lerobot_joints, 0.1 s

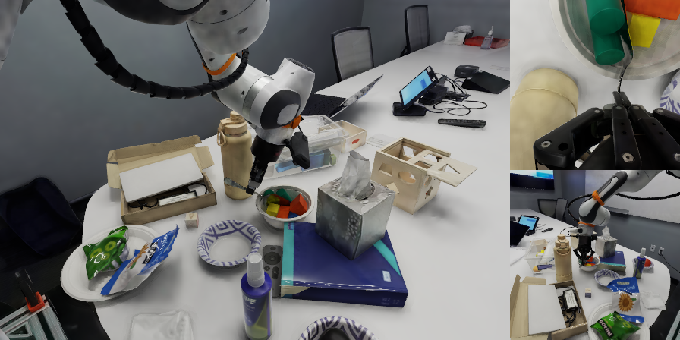R joints -15 37 27 -108 2 132 -121, 569 157 82, -21 26 -94, -80 -60 1, 2. Camera 128 -324 552, 58 61 -53, 71 -71 -4
{"j1.pos": -15.4, "j2.pos": 37.4, "j3.pos": 27.0, "j4.pos": -107.9, "j5.pos": 2.0, "j6.pos": 131.9, "j7.pos": -121.0, "grip.pos": 3}

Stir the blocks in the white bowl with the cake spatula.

{"j1.pos": -14.5, "j2.pos": 36.6, "j3.pos": 26.1, "j4.pos": -108.6, "j5.pos": 4.1, "j6.pos": 135.3, "j7.pos": -114.3, "grip.pos": 0}
